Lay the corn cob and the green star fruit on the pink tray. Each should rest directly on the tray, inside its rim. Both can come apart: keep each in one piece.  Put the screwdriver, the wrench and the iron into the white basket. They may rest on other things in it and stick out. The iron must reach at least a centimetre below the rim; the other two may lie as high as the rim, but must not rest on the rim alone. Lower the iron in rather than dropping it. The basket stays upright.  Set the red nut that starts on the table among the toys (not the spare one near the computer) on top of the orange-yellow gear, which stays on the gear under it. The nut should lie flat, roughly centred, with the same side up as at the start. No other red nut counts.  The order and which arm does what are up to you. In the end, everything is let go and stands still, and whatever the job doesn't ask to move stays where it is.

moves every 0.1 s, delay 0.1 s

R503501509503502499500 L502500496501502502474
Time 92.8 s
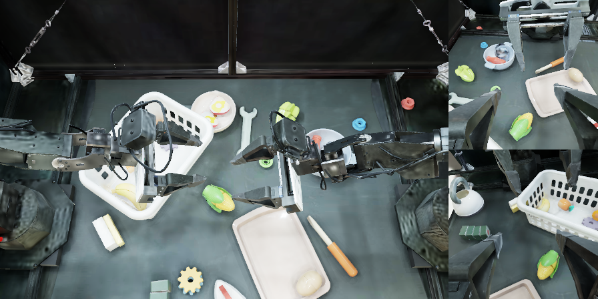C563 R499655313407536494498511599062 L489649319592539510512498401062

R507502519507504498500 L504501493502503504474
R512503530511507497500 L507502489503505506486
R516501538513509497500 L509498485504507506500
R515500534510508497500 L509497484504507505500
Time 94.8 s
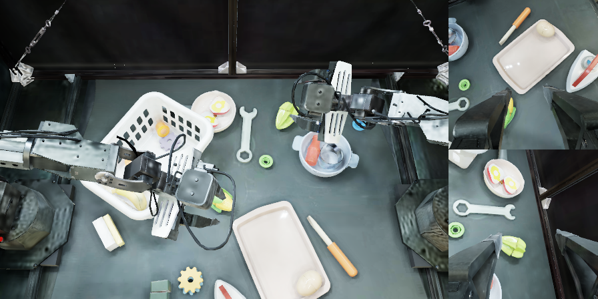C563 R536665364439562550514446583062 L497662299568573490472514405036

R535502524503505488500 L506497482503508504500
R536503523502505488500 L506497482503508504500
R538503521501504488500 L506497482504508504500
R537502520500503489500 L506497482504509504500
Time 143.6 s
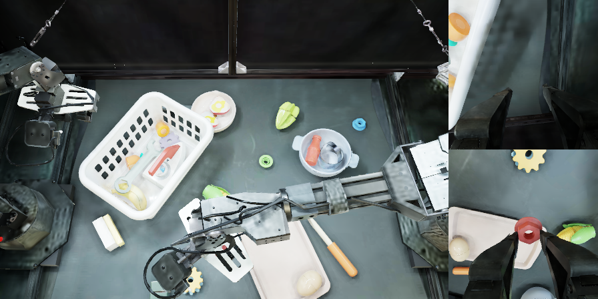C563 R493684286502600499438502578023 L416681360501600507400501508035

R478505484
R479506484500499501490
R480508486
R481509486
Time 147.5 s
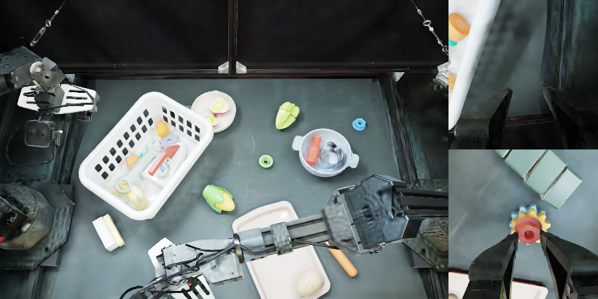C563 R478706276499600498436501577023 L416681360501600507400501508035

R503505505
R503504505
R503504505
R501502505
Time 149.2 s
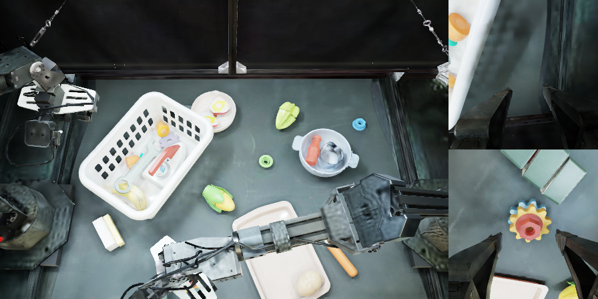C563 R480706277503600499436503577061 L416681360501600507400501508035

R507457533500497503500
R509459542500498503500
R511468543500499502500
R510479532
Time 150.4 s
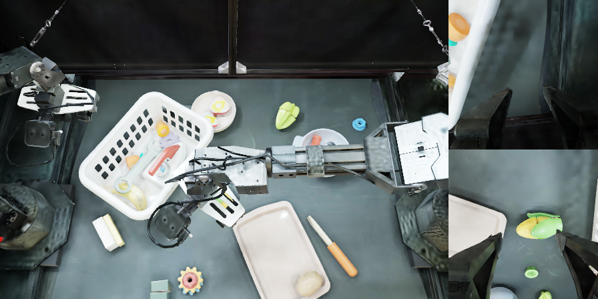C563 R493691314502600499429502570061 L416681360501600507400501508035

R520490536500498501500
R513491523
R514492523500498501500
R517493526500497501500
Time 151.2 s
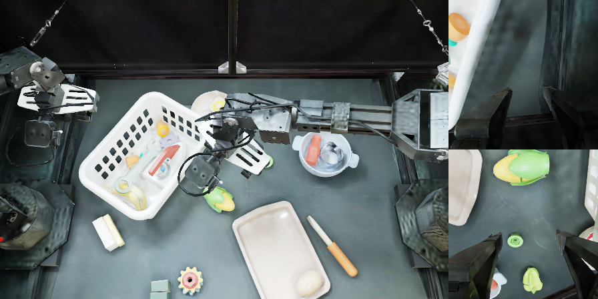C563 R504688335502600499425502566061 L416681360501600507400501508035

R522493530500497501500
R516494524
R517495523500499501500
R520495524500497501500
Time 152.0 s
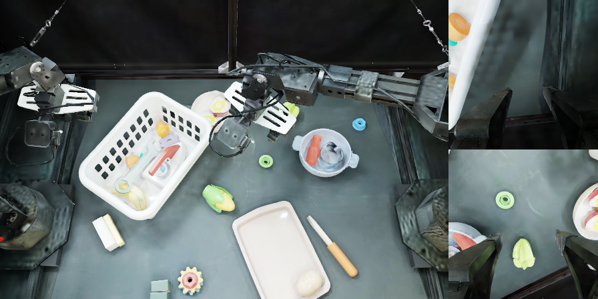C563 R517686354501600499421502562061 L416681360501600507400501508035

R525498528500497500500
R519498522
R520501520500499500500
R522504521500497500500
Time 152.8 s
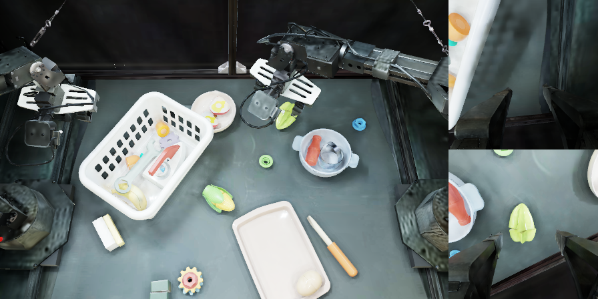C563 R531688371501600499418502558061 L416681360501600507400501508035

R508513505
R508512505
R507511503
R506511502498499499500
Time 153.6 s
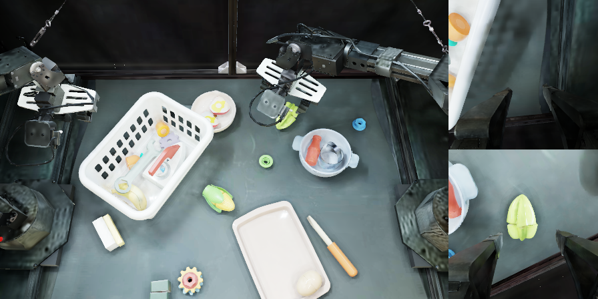C563 R534693374500600500417500556061 L416681360501600507400501508035

R504511499
R504509497
R503508497
R502507497
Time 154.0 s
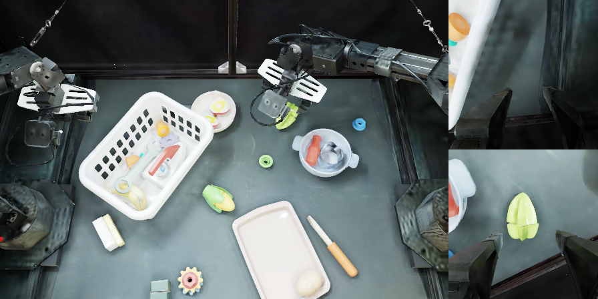C563 R535694375500600500417500556061 L416681360501600507400501508035

R502507497
R502507497
R502505498
R502503498
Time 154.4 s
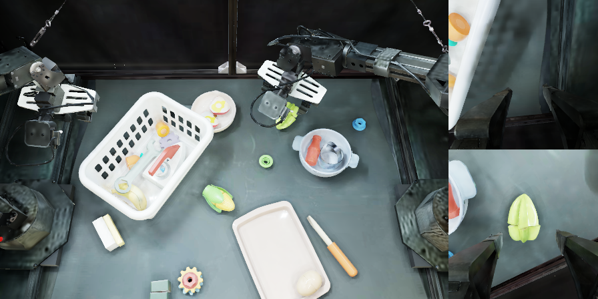C563 R535695375501600499417501556061 L416681360501600507400501508035

R501502499
hold
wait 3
R502508499
R505516497501502500500
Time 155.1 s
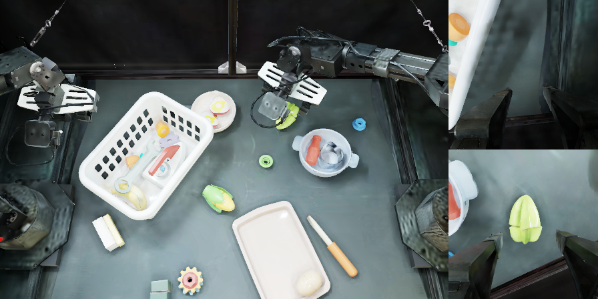C563 R535697374501600498417502556061 L416681360501600507400501508035

R504522498
R501522500
R500520500
R500512500
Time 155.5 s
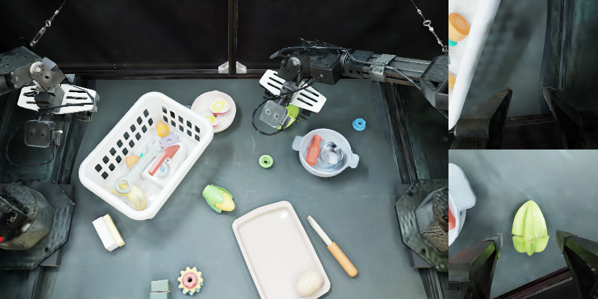C563 R536704374501600499418501557061 L416681360501600507400501508035

R499510500
R499509500
R498510501
R498509501
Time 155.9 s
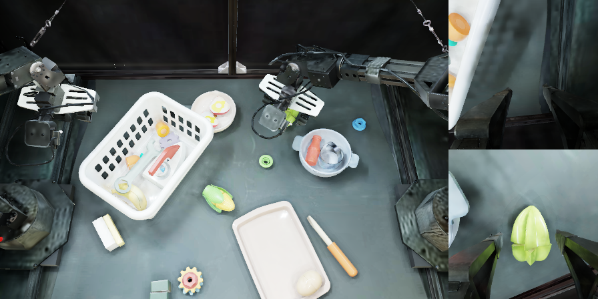C563 R536707374501600499418501557061 L416681360501600507400501508035

R499509500
R499509500
R498507500
R499504500
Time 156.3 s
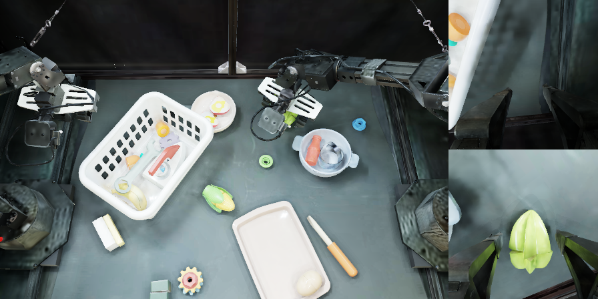C563 R536710374501600499418501557061 L416681360501600507400501508035

R499502500
hold
hold
hold
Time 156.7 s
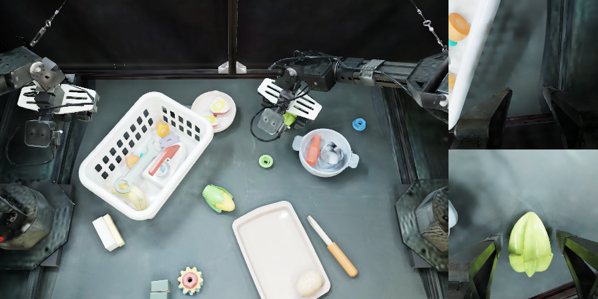C563 R536711374501600499418501557061 L416681360501600507400501508035

hold
R499499500500500500494
R499500499500500500494
R499499500500500500487
R499499500500500500487
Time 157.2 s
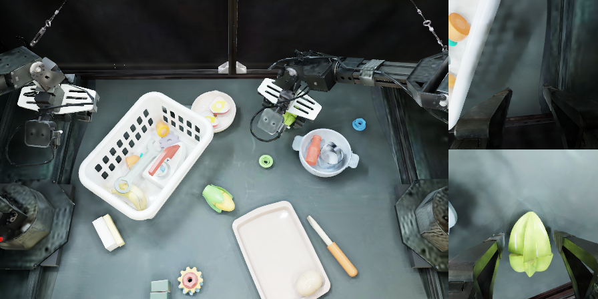C563 R536711374501600499418501557052 L416681360501600507400501508035

R499499500500500500487
R499500500500500500487
R499499500500500500487
R499500500500500500487
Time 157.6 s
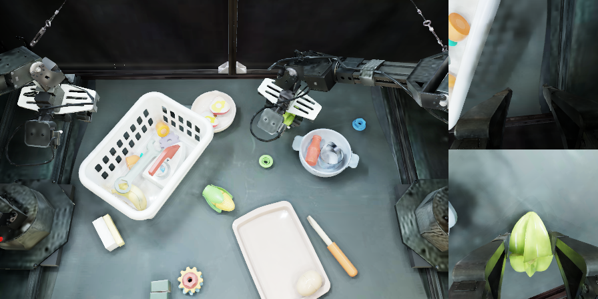C563 R536711374501600499418501557042 L416681360501600507400501508035

R499500500500500500487
R499500500500500500494
R500500500500500500494
R499489500500500500494
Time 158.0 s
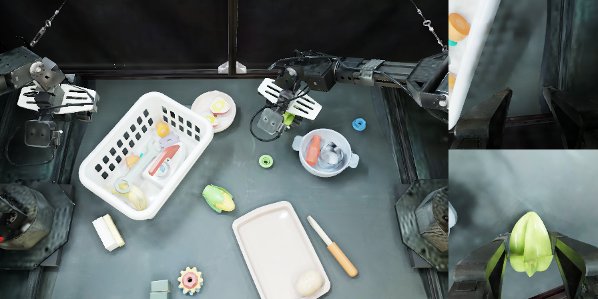C563 R536711374501600499418502557041 L416681360501600507400501508035

R498479500500500500504
R492462490501503501500
R485448480502505502500
R479453470502506502500
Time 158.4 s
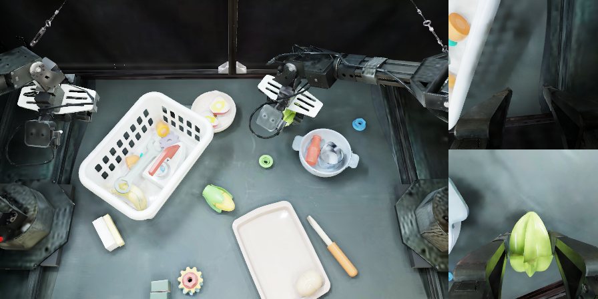C563 R535703371503600498421504561041 L416681360501600507400501508035

R478464466501506502500
R479474465501506502500
R487481479501504502500
R488485477501504502500
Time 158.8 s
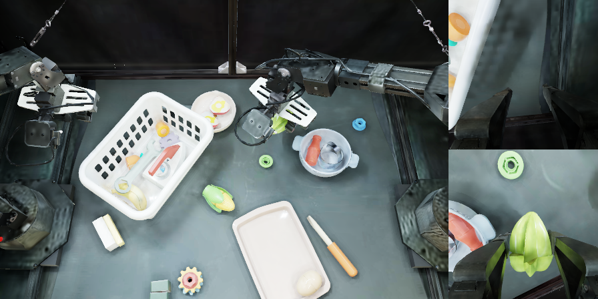C563 R529695360503600498426504567041 L416681360501600507400501508035

R486487471501507502500
R484487463501508502500
R485489458501507501500
R488492457501507501500
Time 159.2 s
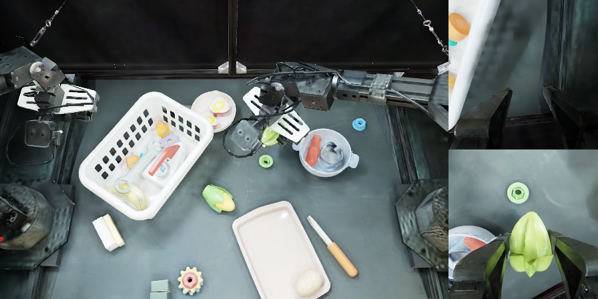C563 R524692349502600498433503575041 L416681360501600507400501508035

R491495459501507501500
R493497459501507501500
R494498459501508501500
R495498459501508501500
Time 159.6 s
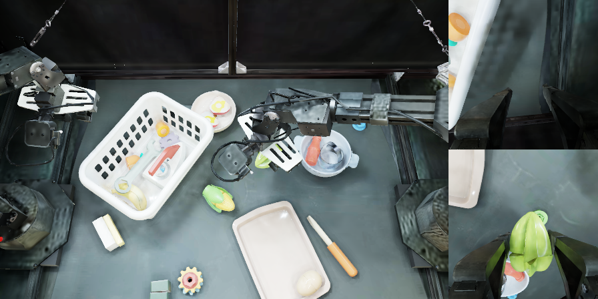C563 R521693335502600498442503582041 L416681360501600507400501508035

R496500460500507502500
R498502459500507502500
R499503460500508502500
R500507461501508502500
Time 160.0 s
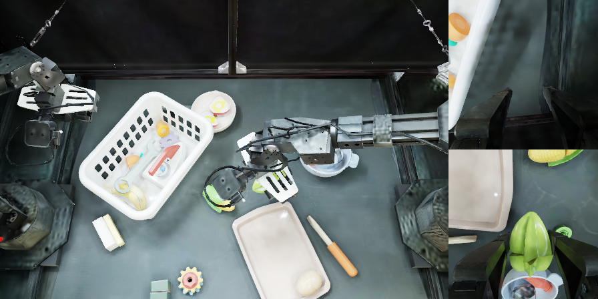C563 R519695321502600498452502588041 L416681360501600507400501508035

R502511462501507501500
R503512465500506501500
R502509476500504501500
R503514485
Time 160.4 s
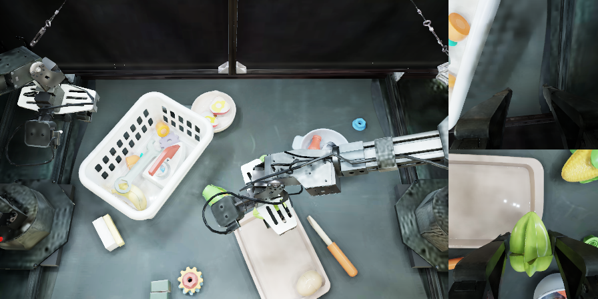C563 R519698309501600499459501591041 L416681360501600507400501508035

R502517491500502501500
R503519492
R503517493
R503515494500500499500
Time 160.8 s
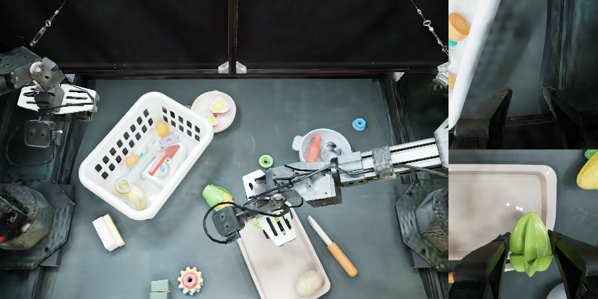C563 R520704306499600499461501592041 L416681360501600507400501508035

R503512495
R503511496500501500500
R503510496
R503510496
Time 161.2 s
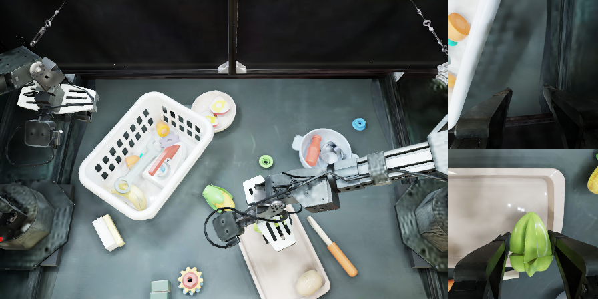C563 R520707305499600499462501593041 L416681360501600507400501508035

R503510496
R503508497
R503504498
R503503499
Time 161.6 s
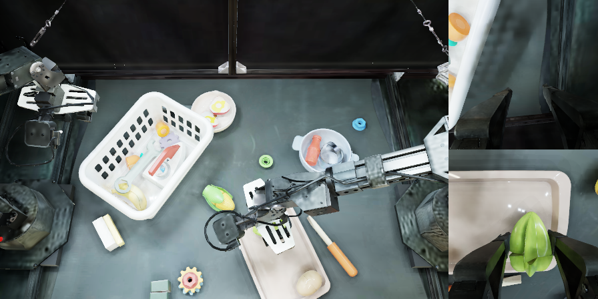C563 R520709304499600499462501593041 L416681360501600507400501508035

R502502499
R502502499
R502502499
R503502499
R501502499
hold
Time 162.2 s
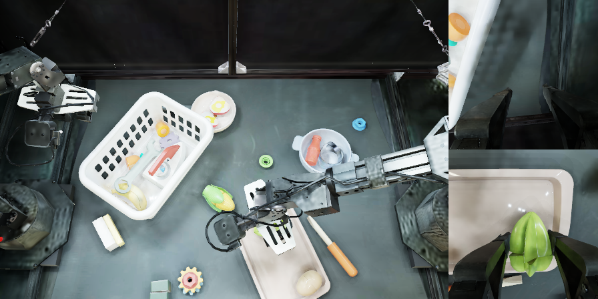C563 R520709304500600499462501593041 L416681360501600507400501508035

hold
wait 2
R501500500500501499521
R500500500500501500521
R500499500500500500513
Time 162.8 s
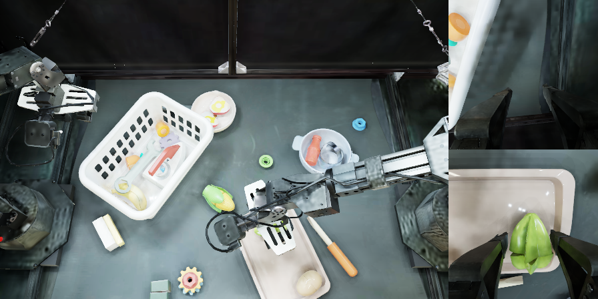C563 R521710304500600499463501593060 L416681360501600507400501508035

R499498500
R499487500
R499475501500499500500
R493459502501492502500
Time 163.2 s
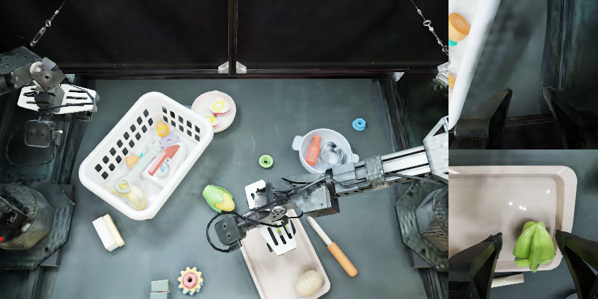C563 R522708304503600499463502593061 L416681360501600507400501508035

R487447504501485504500
R485453505501480504500
R485462506501478504500
R485473508501478503500
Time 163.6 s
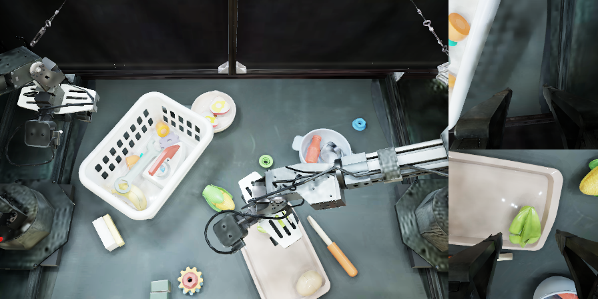C563 R519695305501600500442501582061 L416681360501600507400501508035

R485478508501478504500
R485482508501479504500
R485485509502479503500
R485488510502479503500
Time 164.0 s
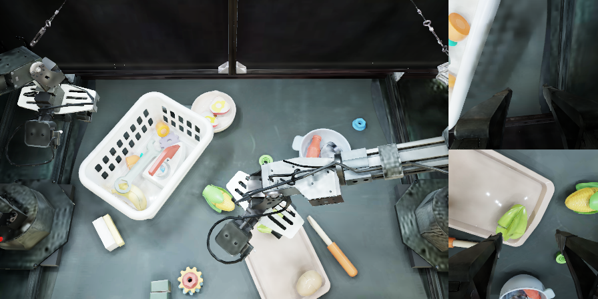C563 R515690306499600502421498561061 L416681360501600507400501508035

R485492510502479502500
R486494511502479502500
R486494510502479502500
R487495511502479501500
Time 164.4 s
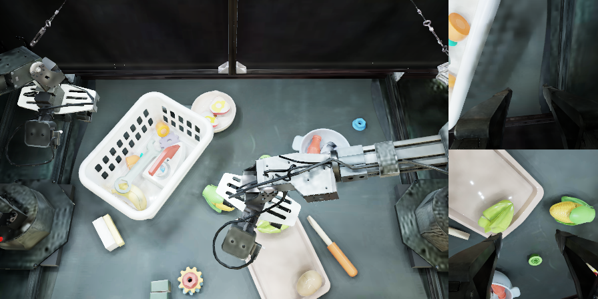C563 R511688308497600503407496537061 L416681360501600507400501508035

R486494511502479501500
R486494511502479501500
R486495511502479501500
R487495511503479501500
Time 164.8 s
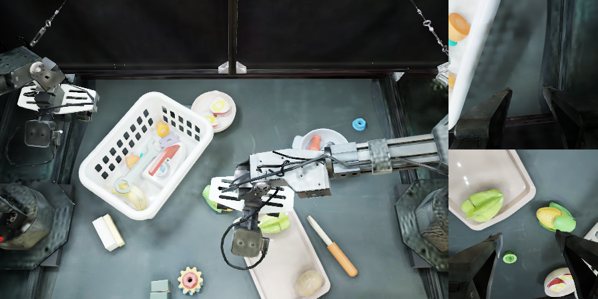C563 R507688310496600505400495508061 L416681360501600507400501508035

R487494512503479501500
R487494512503479501500
R487494512503479501500
R487494512503479501500
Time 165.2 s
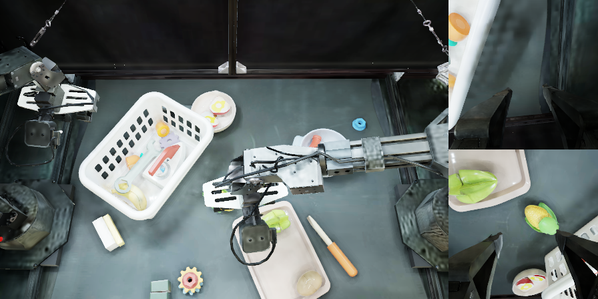C563 R503687313494600507402495480061 L416681360501600507400501508035

R487493512503479501500
R487494512503479501500
R488496512503479500500
R488498512503479500500
